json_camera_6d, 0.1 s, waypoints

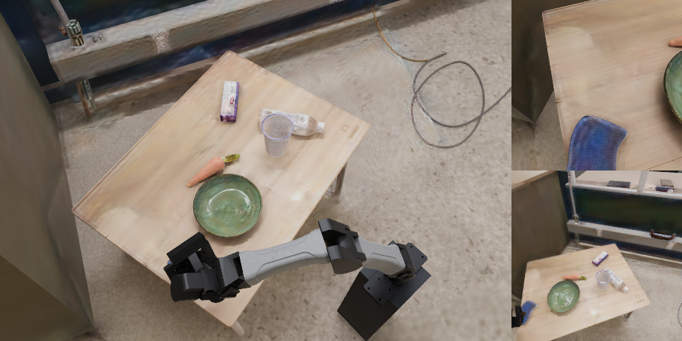R -166 266 1253, -52 -19 84, 78 -51 37, 73. Camera 1311, 0 -50 -87
{"arm": {"position": [-0.166, 0.266, 1.253], "rotation": [-0.353, -0.841, -0.409, 0.780, -0.506, 0.368], "gripper": 0.073}}

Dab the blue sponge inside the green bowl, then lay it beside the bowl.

{"arm": {"position": [-0.175, 0.295, 1.284], "rotation": [-0.386, -0.829, -0.405, 0.804, -0.517, 0.294], "gripper": 0.073}}
